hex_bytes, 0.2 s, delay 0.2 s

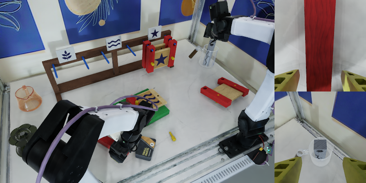R 390 467 870, 31 55 77, 93 0 -38, 54. L -51 669 363, -21 97 14, 53 0 85, 55. Camera 693, 0 70 71, 100 0 0

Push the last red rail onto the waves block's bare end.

8028017FC8008008006808068067FF800800800729
